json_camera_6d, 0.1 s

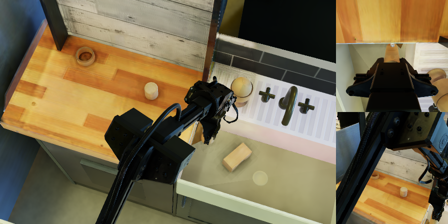R 91 31 965, 0 37 93, 32 -88 35, 28. Camera 1011, 0 -38 -93
{"arm": {"position": [0.091, 0.031, 0.965], "rotation": [-0.949, -0.291, 0.122, 0.316, -0.881, 0.353], "gripper": 0.028}}

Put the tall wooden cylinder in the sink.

{"arm": {"position": [0.091, 0.032, 0.963], "rotation": [-0.948, -0.294, 0.118, 0.317, -0.875, 0.366], "gripper": 0.000}}
